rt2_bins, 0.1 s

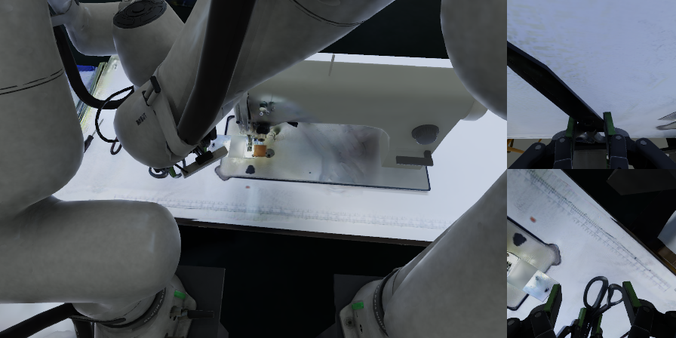R 260 175 121, -1 1 -100, -65 76 2, 73. L 380 267 15, -60 -9 -80, 16 -99 0, 35. Camera -105 0 723, 51 6 -86, 6 -100 -3

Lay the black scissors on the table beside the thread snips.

0 128 128 128 128 128 128 51 128 128 128 128 128 128 254
